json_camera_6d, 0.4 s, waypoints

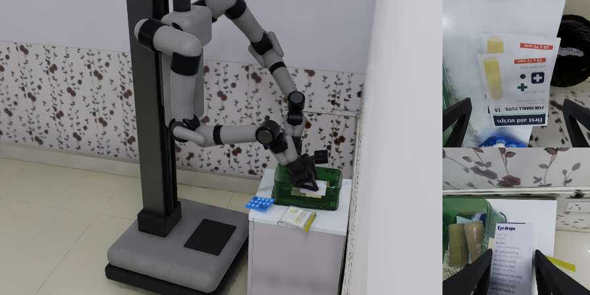R 304 117 1783, 67 59 46, -14 70 -70, 40. L 266 72 2089, -1 89 46, 16 -46 88, 88. Base. Camera 1091, 0 -88 -47
{"right": {"position": [0.304, 0.117, 1.783], "rotation": [0.734, -0.402, -0.548, -0.140, 0.700, -0.701], "gripper": 0.040}, "left": {"position": [0.266, 0.072, 2.089], "rotation": [-0.988, -0.077, 0.136, 0.156, -0.457, 0.875], "gripper": 0.088}, "base": [0.000, 0.000, 0.000]}

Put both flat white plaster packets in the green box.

{"right": {"position": [0.312, 0.110, 1.797], "rotation": [0.733, -0.436, -0.522, -0.128, 0.665, -0.735], "gripper": 0.037}, "left": {"position": [0.267, 0.075, 2.093], "rotation": [-0.988, -0.074, 0.136, 0.154, -0.459, 0.875], "gripper": 0.090}, "base": [0.000, 0.000, 0.000]}
